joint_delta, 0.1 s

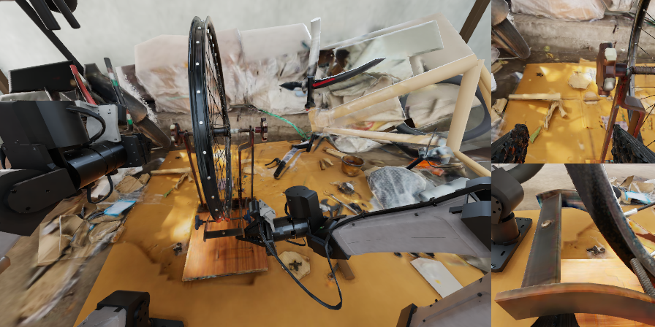R joints 44 87 34 32 -50 -17, 180 59 160, -9 97 -24, 100 9 1, 0. L joints 1 41 63 -33 -8 -2, 262 317 401, 97 15 -19, 16 -99 0, 57. Camera -85 6 556, 85 9 -52, 8 -100 -4

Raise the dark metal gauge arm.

R497478516528491496500 L500500500500500500499
